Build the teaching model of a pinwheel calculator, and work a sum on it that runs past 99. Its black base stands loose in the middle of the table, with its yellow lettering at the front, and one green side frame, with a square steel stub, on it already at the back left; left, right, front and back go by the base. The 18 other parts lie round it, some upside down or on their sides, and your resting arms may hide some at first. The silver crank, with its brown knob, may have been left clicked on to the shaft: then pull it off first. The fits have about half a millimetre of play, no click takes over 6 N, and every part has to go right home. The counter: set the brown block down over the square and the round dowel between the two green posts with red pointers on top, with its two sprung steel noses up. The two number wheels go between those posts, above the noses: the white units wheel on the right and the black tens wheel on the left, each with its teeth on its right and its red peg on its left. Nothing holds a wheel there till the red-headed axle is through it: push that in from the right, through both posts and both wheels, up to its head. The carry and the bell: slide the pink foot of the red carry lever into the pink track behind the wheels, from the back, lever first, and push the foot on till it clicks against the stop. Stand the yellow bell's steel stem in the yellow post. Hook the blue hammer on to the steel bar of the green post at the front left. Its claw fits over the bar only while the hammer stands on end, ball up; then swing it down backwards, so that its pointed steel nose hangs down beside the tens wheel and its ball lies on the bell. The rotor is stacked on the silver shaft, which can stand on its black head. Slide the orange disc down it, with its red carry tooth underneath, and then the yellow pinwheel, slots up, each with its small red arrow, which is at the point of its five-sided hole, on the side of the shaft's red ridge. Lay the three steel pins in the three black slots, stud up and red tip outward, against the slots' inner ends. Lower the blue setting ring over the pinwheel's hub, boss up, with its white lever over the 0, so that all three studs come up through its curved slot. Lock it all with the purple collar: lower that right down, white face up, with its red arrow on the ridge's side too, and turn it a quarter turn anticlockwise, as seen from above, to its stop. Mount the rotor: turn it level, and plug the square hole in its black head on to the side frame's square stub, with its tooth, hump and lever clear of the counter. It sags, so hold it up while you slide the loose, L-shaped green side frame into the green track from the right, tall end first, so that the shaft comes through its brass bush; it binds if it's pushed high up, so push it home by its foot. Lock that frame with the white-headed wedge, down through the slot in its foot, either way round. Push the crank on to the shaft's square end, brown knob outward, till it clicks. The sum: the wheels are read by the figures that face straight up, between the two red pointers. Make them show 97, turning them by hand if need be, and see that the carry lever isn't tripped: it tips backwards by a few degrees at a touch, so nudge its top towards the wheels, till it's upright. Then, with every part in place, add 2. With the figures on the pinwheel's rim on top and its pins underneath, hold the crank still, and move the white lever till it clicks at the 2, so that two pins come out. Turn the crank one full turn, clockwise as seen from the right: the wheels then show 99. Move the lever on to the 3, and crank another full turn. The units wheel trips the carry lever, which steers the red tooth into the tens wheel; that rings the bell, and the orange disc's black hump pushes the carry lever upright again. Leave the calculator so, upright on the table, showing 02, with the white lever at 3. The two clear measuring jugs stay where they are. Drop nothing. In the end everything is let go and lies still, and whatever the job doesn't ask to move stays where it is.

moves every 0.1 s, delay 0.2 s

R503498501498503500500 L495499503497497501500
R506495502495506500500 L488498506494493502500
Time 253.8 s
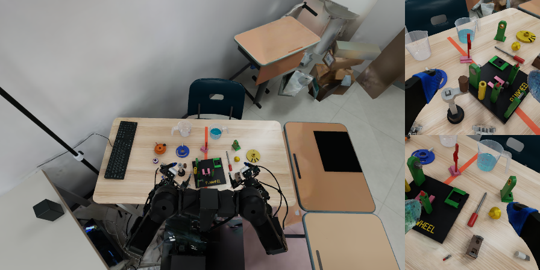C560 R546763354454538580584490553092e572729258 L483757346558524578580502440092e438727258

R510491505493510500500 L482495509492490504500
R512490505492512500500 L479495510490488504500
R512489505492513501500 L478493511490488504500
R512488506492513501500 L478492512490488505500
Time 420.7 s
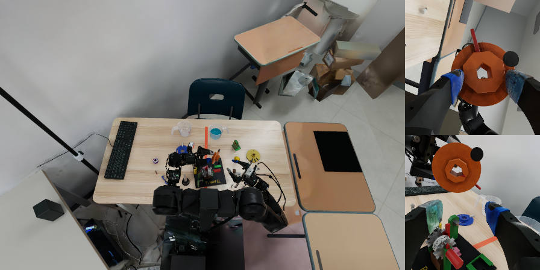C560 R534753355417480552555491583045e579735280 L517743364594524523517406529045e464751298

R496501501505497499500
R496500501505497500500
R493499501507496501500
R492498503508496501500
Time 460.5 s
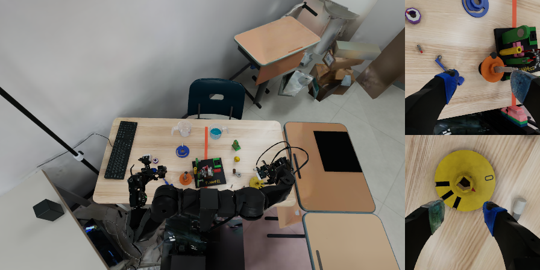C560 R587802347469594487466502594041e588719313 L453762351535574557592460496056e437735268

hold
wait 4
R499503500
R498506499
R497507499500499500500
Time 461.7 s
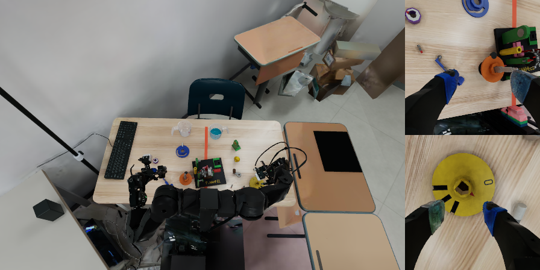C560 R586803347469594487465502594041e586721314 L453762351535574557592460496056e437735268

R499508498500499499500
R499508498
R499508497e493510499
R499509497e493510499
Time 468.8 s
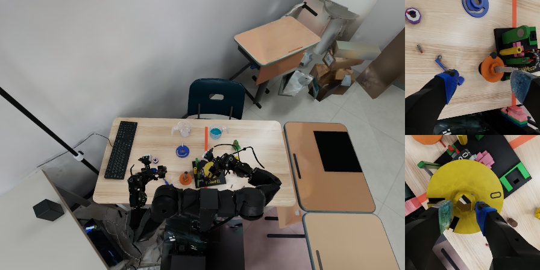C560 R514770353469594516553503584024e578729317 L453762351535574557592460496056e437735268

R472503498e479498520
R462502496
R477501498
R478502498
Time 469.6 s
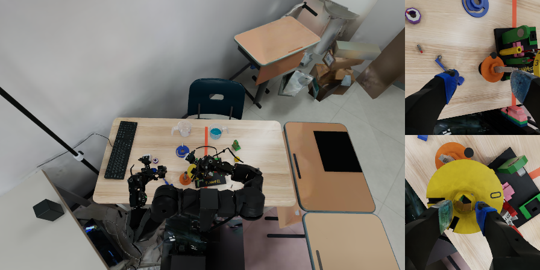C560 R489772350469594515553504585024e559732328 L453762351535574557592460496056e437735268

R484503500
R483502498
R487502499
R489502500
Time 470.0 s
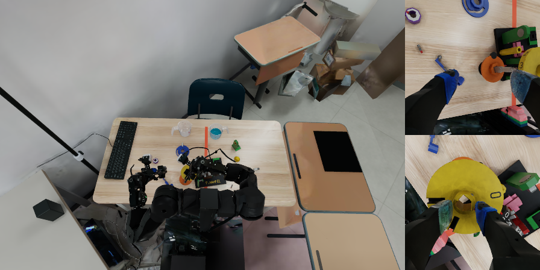C560 R482773349469594515553504585024e551733329 L453762351535574557592460496056e437735268

R492501500
R495503501
R496505501
R496506500
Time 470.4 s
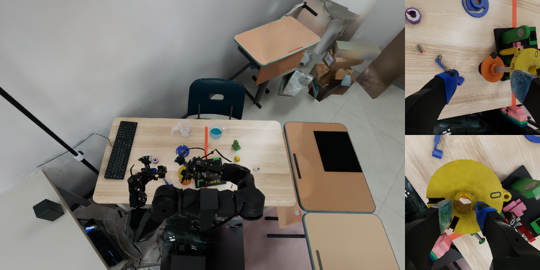C560 R478774349470594515553504585024e547733329 L453762351535574557592460496056e437735268

R496507498
R496506498
R498503499
R498500499
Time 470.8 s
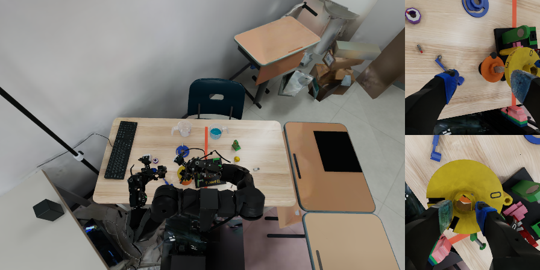C560 R477777349470594516554503584024e546734329 L453762351535574557592460496056e437735268

hold
hold
hold
hold
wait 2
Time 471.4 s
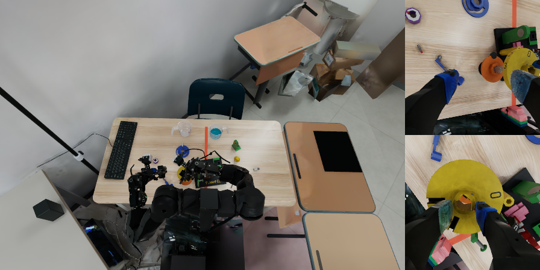C560 R477777349470594515553503584024e546734329 L453762351535574557592460496056e437735268

hold
R500501500
R500503500
R500504500
R500505500
R500504500
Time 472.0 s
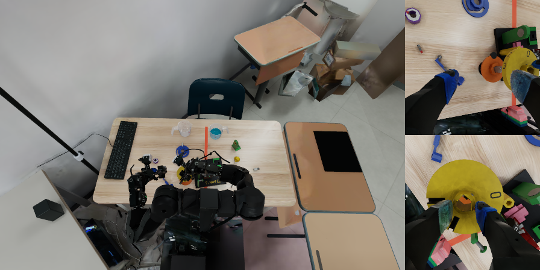C560 R476777349469594516553503585024e546734329 L453762351535574557592460496056e437735268

R500504500
R500504500
R500505500500499499490
R500505500
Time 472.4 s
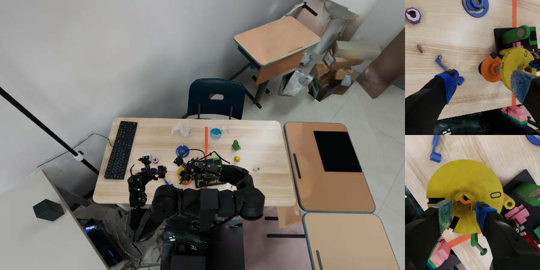C560 R476779349469594516553503585024e546735328 L453762351535574557592460496056e437735268

R500504500e498505494
R500504500e498506493
R500504499
R501505501
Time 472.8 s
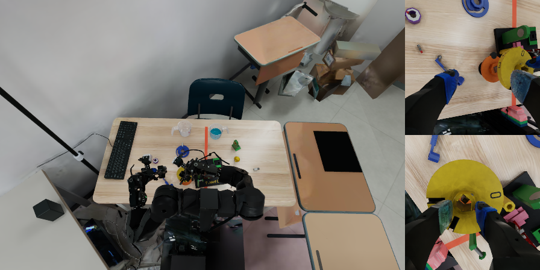C560 R476780350470594517551502586024e545735327 L453762351535574557592460496056e437735268

R501507501
R500506501
R500506500
R500507500
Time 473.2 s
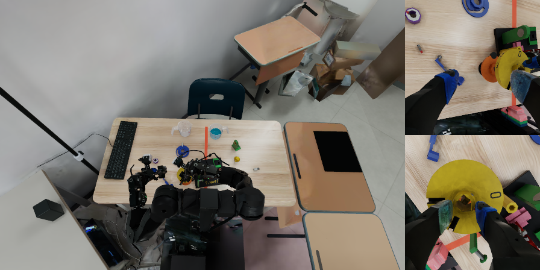C560 R476783350470594516552502585024e545737326 L453762351535574557592460496056e437735268

R501507499
R501507499e499506492
R501507500e498507491
R500507499
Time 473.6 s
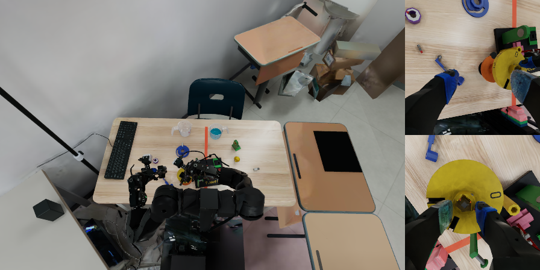C560 R476785350470594516552502586024e545737325 L453762351535574557592460496056e437735268

R501506500
R500506501
R500506500
R501507500
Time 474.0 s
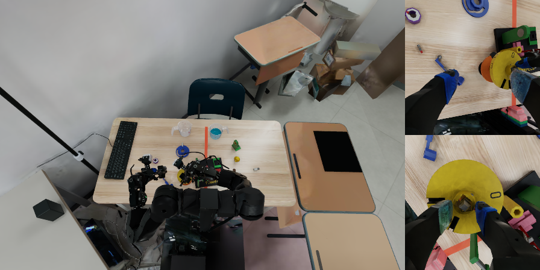C560 R476787349470594516552502586024e544739323 L453762351535574557592460496056e437735268

R500507500
R500506500
R500507499e498505492
R500508499e497506491
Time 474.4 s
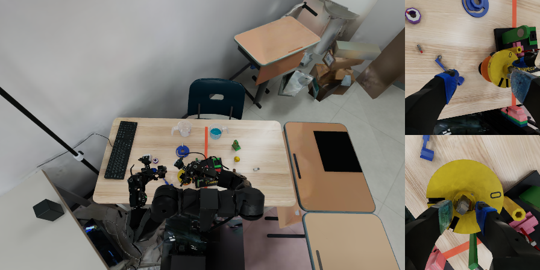C560 R476790350470594516552502585024e544740322 L453762351535574557592460496056e437735268

R500506499
R500505500
R500507500
R500507500
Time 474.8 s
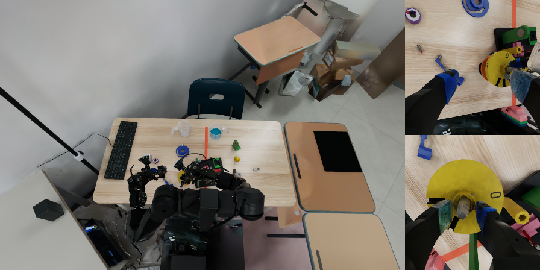C560 R476792350470594516552502586024e543741320 L453762351535574557592460496056e437735268

R500506500
R500507500
R500506500
R500505500e498504493
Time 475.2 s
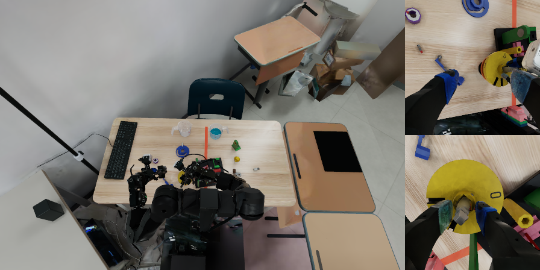C560 R476795350470594516552502585024e543741319 L453762351535574557592460496056e437735268

R500504500e498504493
R500503499
R500503500
R501503499
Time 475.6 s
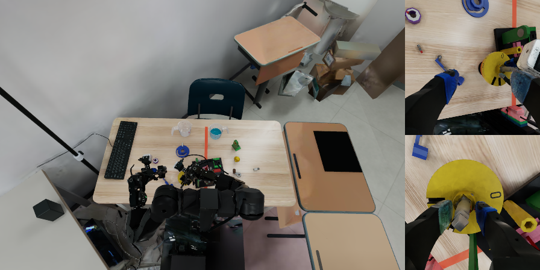C560 R476797350470594516552502586024e542742318 L453762351535574557592460496056e437735268

R500500500
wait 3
R500500500500500500514
R500500500500500500512
R500500500500500500509
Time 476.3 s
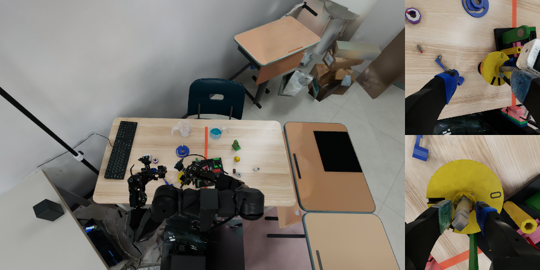C560 R476797350470594516552502586024e541742318 L453762351535574557592460496056e437735268

hold
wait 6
R505488498
R509475495
R506480497
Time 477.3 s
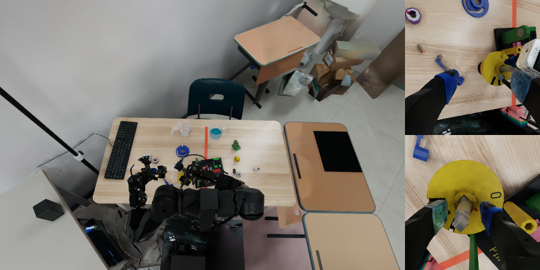C560 R476796349470594516551502586034e542742318 L453762351535574557592460496056e437735268

R501492501
R502499501
R503500501
R503500501
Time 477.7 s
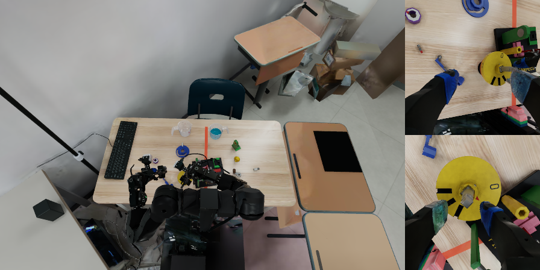C560 R477790348469594516551502586034e544742318 L453762351535574557592460496056e437735268

R502501501
hold
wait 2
R512483496501503500489
R523467492501506500489
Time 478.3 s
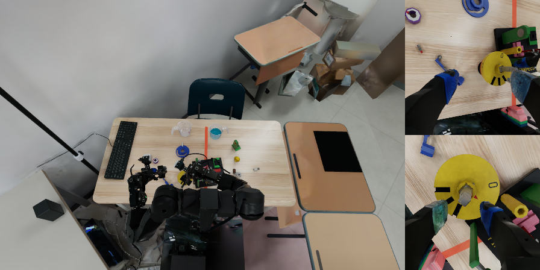C560 R477790349469594516551502586034e545742318 L453762351535574557592460496056e437735268

R528473491502512502494
R530488492503516503500
R534499489502518502500
R534499491502518501500
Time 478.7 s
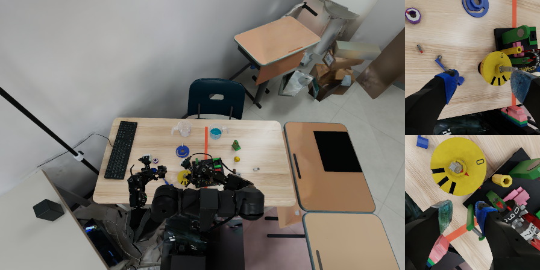C560 R485781347471593521560501580024e551742317 L453762351535574557592460496056e437735268

R533499491502518502500
R533500492502518502500
R533500492502518501500
R532499493503518501500e515501463
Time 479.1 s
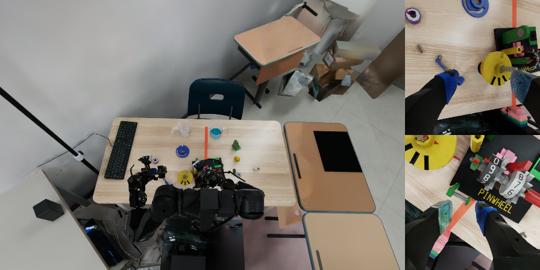C560 R502782343478592531582500558024e563743307 L453762351535574557592460496056e437735268

R533500493503518502500e512501457
R533501490502518502500
R534500493503519501500
R533499493503518501500e505493458
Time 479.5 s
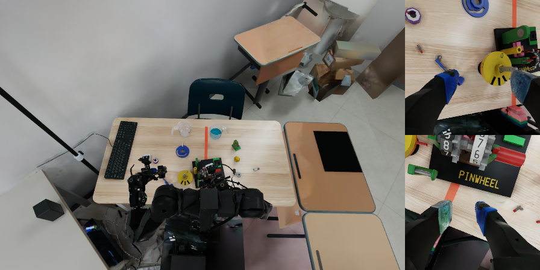C560 R517782340486591539594500534024e570743293 L453762351535574557592460496056e437735268

R534500492502518501500
R534500492502519502500
R535502493503519501500e493489458
R535505492502519501500
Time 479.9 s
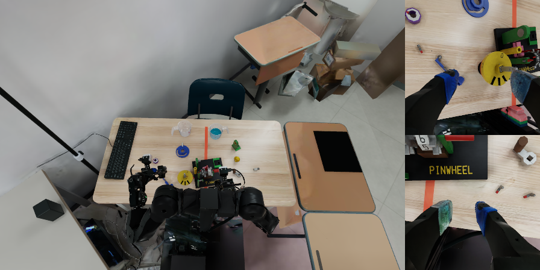C560 R531782338496589545600500508024e573739278 L453762351535574557592460496056e437735268

R525517495501514502500
R518527501501510501500e479501480
R515532500499508500500e473505483
R508520497499505500500
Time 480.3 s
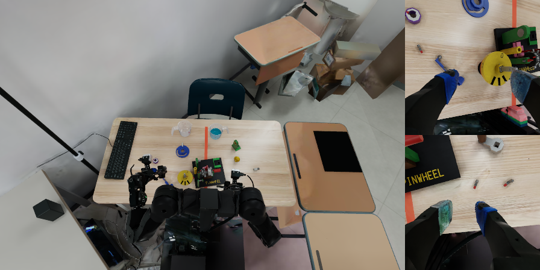C560 R543785337505587549599503485024e570736266 L453762351535574557592460496056e437735268

R503516499
R499518501
R500519501e477506495
R500515502e475506494
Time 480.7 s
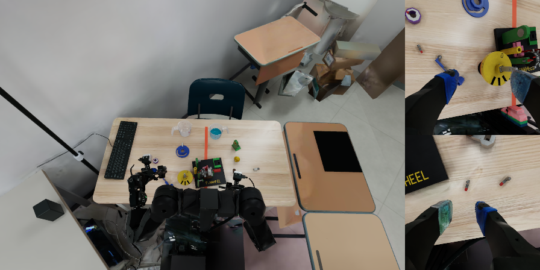C560 R547794337508587548598502479024e563737262 L453762351535574557592460496056e437735268

R500513499
R501511499
R499509500
R499507502e489503500
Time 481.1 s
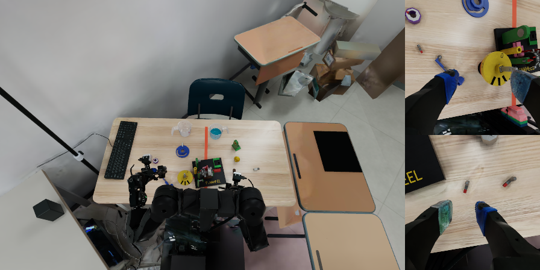C560 R547799338508587548598502479024e557739262 L453762351535574557592460496056e437735268

R499508501e489503500
R499508501
R499505500
R499502501
